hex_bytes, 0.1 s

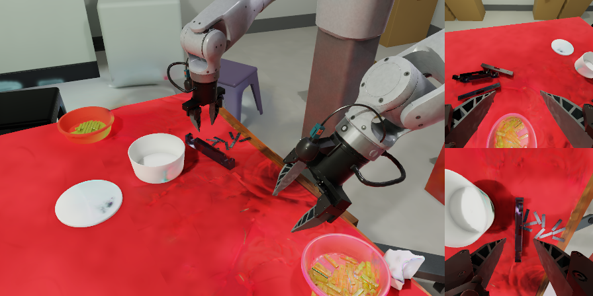R -50 584 904, 0 100 1, 70 -1 72, 49. L 111 459 446, -58 80 -13, -25 -2 97, 83. Camera 683, 0 59 80, 100 0 0

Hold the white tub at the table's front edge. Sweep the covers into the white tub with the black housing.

87076F8188478537A064B800800800800800800000
